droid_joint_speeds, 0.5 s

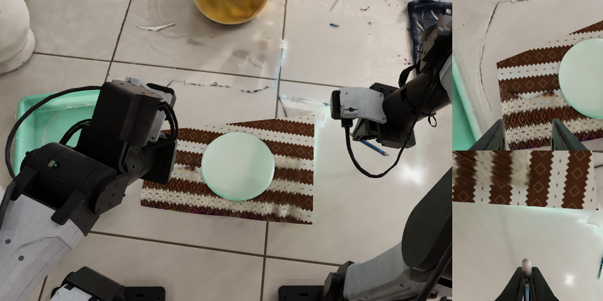R joints -19 96 77 -74 -17 -107, 283 -248 132, 3 29 -96, 100 -5 1, 7. L joints -25 57 49 -49 -7 -8, 244 108 178, 55 -12 -83, -26 -97 -3, 34. Camera 3 1 718, 39 -1 -92, -1 -100 1

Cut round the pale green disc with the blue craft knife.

[0.18, -0.04, -0.33, 0.38, 0.66, 0.16, 1.00, -0.01, 0.00, 0.00, 0.00, -0.01, -0.01, 0.65]
